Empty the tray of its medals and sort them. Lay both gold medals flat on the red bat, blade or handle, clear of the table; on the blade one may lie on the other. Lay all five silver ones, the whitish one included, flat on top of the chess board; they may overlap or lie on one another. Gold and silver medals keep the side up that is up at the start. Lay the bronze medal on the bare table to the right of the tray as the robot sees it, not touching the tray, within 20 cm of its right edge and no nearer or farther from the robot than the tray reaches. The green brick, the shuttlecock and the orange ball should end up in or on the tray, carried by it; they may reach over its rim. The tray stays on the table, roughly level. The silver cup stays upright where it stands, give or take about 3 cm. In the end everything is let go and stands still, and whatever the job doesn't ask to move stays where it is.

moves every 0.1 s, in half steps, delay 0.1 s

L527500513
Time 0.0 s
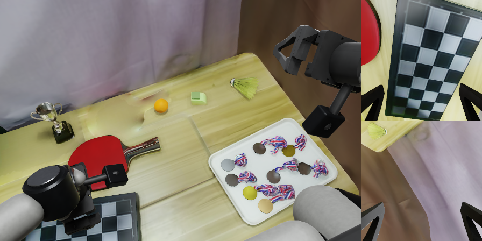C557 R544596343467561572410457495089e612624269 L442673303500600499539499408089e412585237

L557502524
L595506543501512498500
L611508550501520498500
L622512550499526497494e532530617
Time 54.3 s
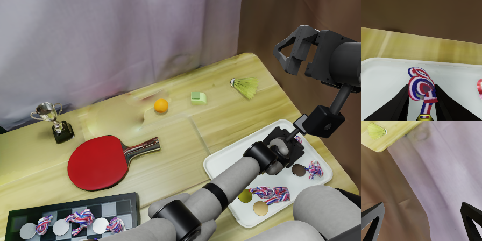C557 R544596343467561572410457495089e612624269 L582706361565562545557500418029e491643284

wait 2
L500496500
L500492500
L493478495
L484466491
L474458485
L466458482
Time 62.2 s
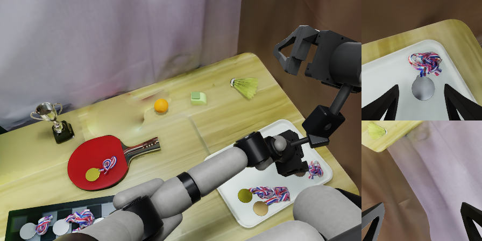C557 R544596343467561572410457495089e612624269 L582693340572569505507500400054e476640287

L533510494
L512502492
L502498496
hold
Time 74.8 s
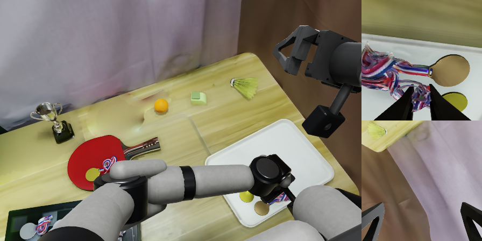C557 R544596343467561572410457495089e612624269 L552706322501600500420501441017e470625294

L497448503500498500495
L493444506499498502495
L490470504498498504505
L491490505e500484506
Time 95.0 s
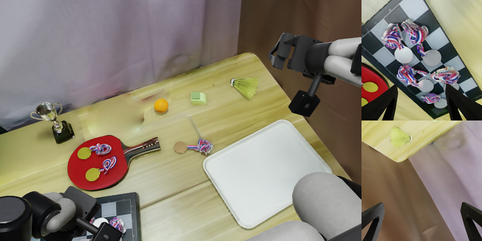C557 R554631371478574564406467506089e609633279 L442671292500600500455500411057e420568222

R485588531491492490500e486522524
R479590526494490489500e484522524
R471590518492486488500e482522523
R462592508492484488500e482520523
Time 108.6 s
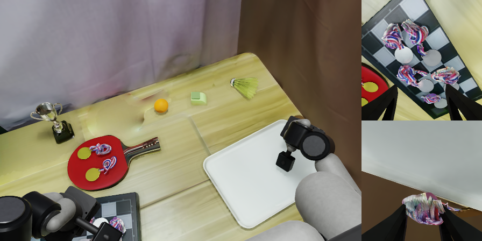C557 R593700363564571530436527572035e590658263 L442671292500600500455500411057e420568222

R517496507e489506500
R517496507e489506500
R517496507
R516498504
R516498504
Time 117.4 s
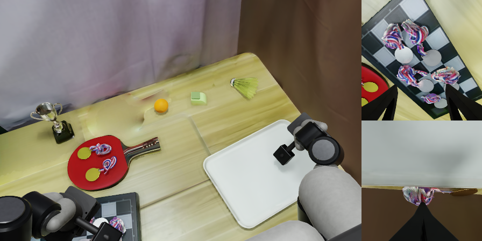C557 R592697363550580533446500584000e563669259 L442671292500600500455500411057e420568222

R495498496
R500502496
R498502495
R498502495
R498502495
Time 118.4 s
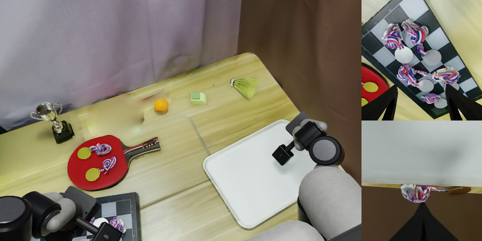C557 R590697362548581534444499583000e562669259 L442671292500600500455500411057e420568222

R443476524508484527510
R430476538509478541510
R416470563505480550524
R401466578499482554518e475496598
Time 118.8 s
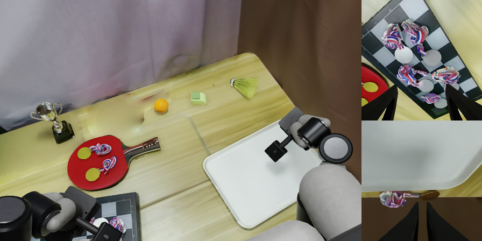C557 R577693368521589541437480575017e560669265 L442671292500600500455500411057e420568222

R396468583491492548524e479490604
R398468579487498542515
R390476573481506535522
R392478572476514531515
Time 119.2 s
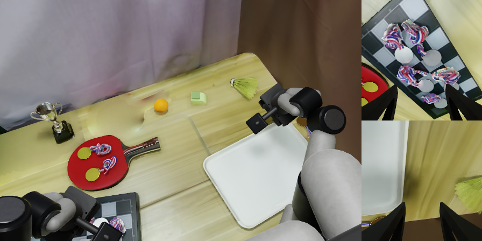C557 R554689382488594532446467578047e559666283 L442671292500600500455500411057e420568222

R399486566470520525512e581452586
R407488568467532523505
R406490561466538520500
R407490557467546521500e476448590
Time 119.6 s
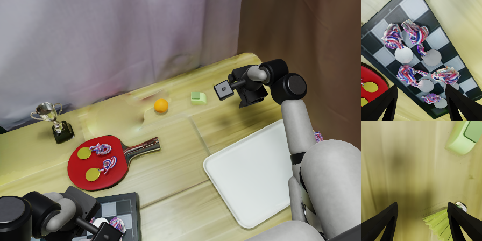C557 R532689394474596511469481593058e565658298 L442671292500600500455500411057e420568222

R416498545472544516500
R424502542476542512500
R435512532484532508500e459466546
R441518521489520506500e478468537
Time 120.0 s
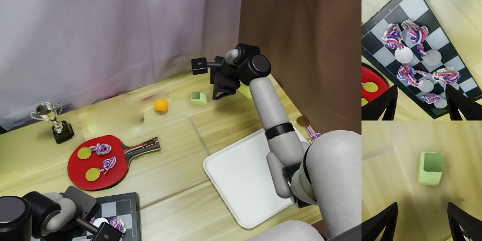C557 R516691400466594501498499600058e558652310 L442671292500600500455500411057e420568222

R477510514497510501500
R504500512501506498500
R503494508
R503496508
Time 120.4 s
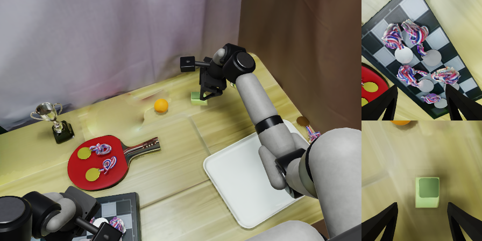C557 R512693401465594499502502600058e555649313 L442671292500600500455500411057e420568222

R504496506
R504498506
R504498506
R503498503
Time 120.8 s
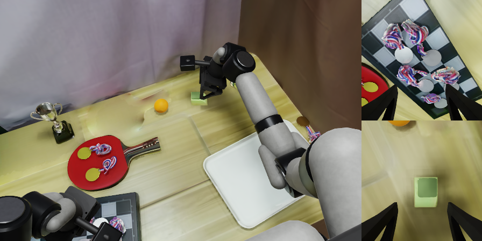C557 R512693402465594500502501600058e555649314 L442671292500600500455500411057e420568222

hold
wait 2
R501522503
R498542504
R492554499
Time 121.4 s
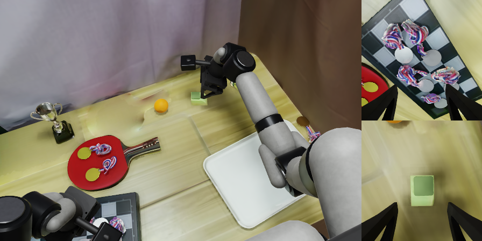C557 R514696403467594501503500600058e555648314 L442671292500600500455500411057e420568222

R484550498e500492506
R480532496e505490509
R487514499
R501502507502500501460
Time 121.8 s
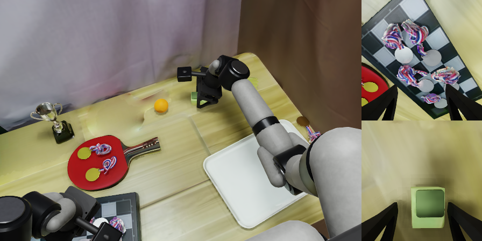C557 R510704402466594500502501600058e555647315 L442671292500600500455500411057e420568222

R500502504502500501460
R498504499500500500460
R497504497497500501469e513492505
R497500497499500502469e517490507
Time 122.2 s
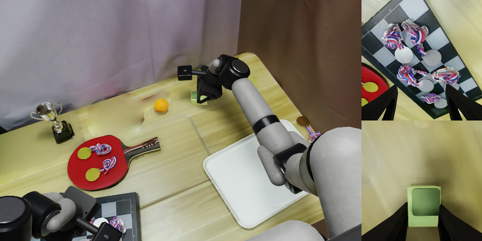C557 R511704403465594501503500600032e555647315 L442671292500600500455500411057e420568222

R503496497500500500469
R507480499
R505462498
R507452494
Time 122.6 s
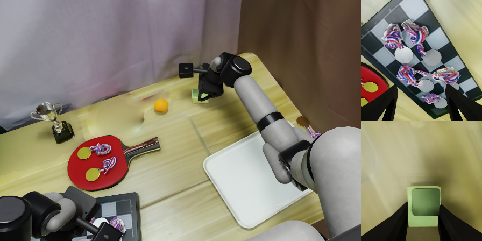C557 R512699404466594503504499600032e559645316 L442671292500600500455500411057e420568222

R511450494e537482509
R507472494e528482510
R507492499
hold
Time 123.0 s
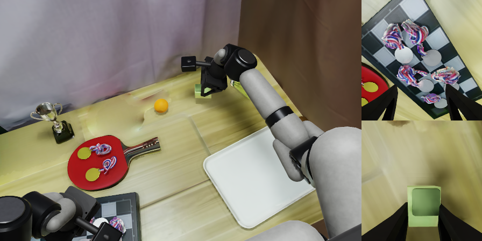C557 R514694403466594501503500600032e563643317 L442671292500600500455500411057e420568222

R496496498
R497498497
hold
R515478469500494500490
R533458442500490500490
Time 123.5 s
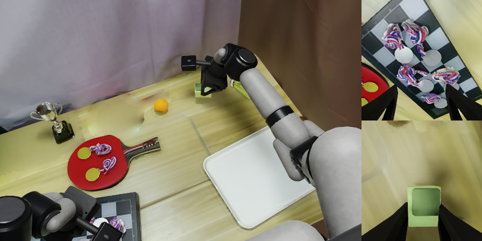C557 R513691402465594502501499600032e567644315 L442671292500600500455500411057e420568222

R556466411498486499490
R574488390494486498490e624496436
R579508372493484495490e629486424
R583510378499486493490
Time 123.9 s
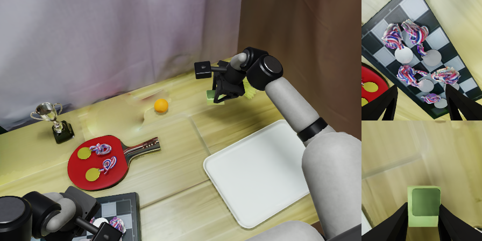C557 R525683382464593497490499600032e585645303 L442671292500600500455500411057e420568222

R579522381500486496490
R568540372494484498490e577494391
R557562383492486499490e560490402
R549570401495486496490
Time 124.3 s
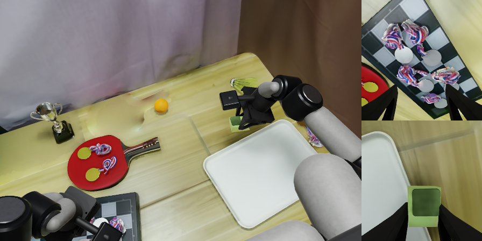C557 R540687361466594496482498598032e601644285 L442671292500600500455500411057e420568222

R531572431496490498490
R518572451496494500490
R511556479e515486491
R508544492e515480506
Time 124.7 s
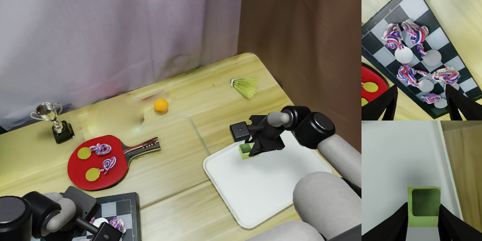C557 R544699352466594493477499597032e605644275 L442671292500600500455500411057e420568222

R502526494499498497524
R502514496498500499524
R503504499500500500521
R503504499
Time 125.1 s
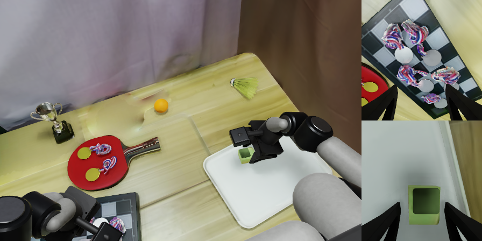C557 R544702351467594492477500597054e606642276 L442671292500600500455500411057e420568222

hold
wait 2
R496474505
R490444509499502502500
R461422525500508506500
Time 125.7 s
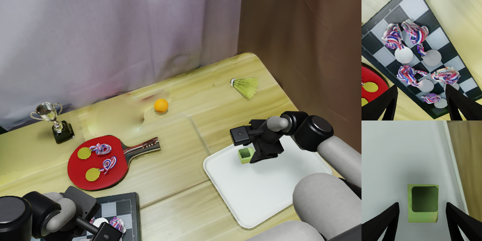C557 R544698351467594492478501598055e606642278 L442671292500600500455500411057e420568222

R437418543500512511500
R415430560501514513508e487470594
R405442573503516514508e474468604
R407456583504516510509
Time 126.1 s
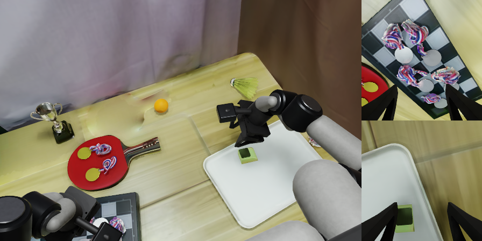C557 R528687360458591493488502599062e601640291 L442671292500600500455500411057e420568222

R404460590506518511506
R396470589505518513507
R392476587505518515505
R395488582503518514500
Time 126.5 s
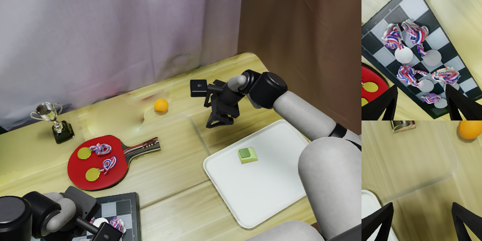C557 R509684376451587500500501600070e588640306 L442671292500600500455500411057e420568222

R395496576503516514500
R408504561501514513500
R418510551502512512500
R438516535501506507500
